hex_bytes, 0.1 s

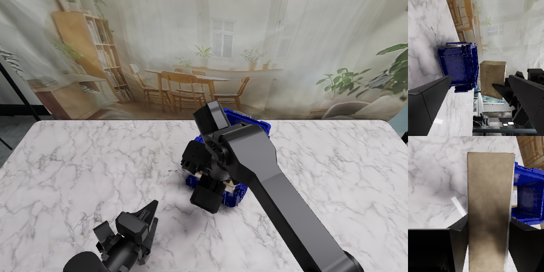R 30 478 322, -9 90 42, 43 -35 84, 34. L -118 523 237, 45 9 89, 14 -99 3, 86. Camera 707, 0 73 69, 100 0 0

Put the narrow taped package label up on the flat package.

81183C8037B17F57F2BB28357FD7C582C842804000
